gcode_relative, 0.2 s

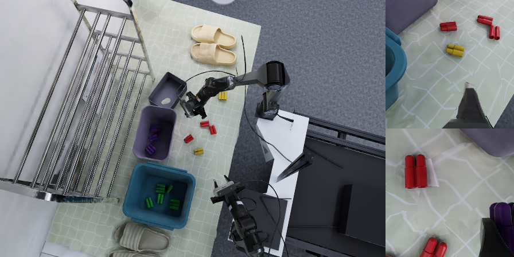R 352 -170 86, 33 27 -90, 74 -67 7, 28. L 146 112 178, 50 -64 -58, -77 -64 5, 43. Camera 239 219 1309, 6 -25 -97, -97 -26 0

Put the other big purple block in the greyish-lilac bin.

T1 G91 G1 X-2.0 Y3.4 Z7.0 A0.7 B0.7 C-0.2 S0.0
